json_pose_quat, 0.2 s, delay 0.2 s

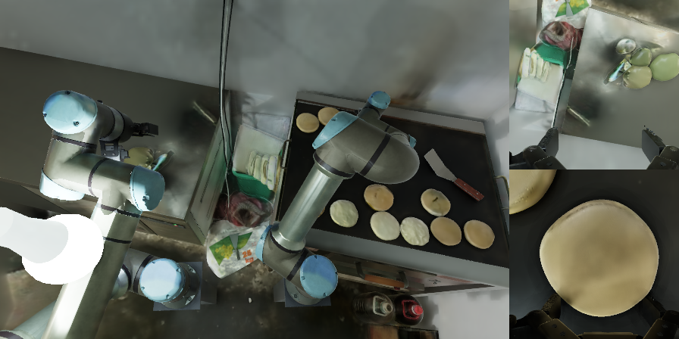R 601 -517 6, 0 0 -100, -14 -99 0, 88. L 375 294 434, 47 1 -88, -2 100 0, 88. Camera -84 -20 1094, 46 -3 -89, -2 -100 2
{"right": {"position": [0.601, -0.517, 0.006], "rotation": [0.000, -0.997, 0.072, -0.001], "gripper": 0.088}, "left": {"position": [0.375, 0.294, 0.434], "rotation": [0.240, -0.010, 0.971, 0.004], "gripper": 0.088}}

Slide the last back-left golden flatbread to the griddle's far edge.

{"right": {"position": [0.609, -0.517, 0.004], "rotation": [0.000, -0.997, 0.076, -0.001]}}
